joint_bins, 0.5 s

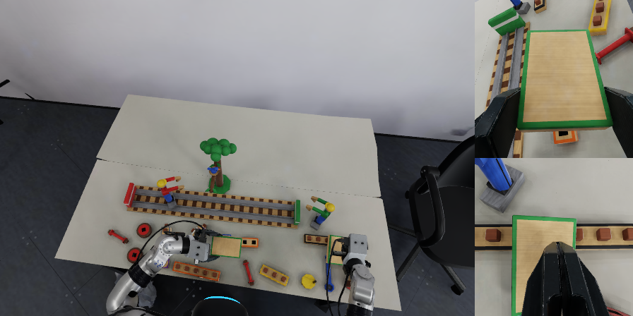R joints -14 -71 -14 11 56 53 17, 308 -370 76, 71 -1 -71, -2 -100 -1, 0. L joints -36 59 -21 -18 -20 9 -54, 263 47 113, 18 -85 -50, -91 5 -42, 64. Camera 49 -21 1073, 49 3 -87, 9 -100 1

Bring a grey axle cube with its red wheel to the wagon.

163 119 84 106 157 172 102 156 128 128 128 129 129 127 128 70
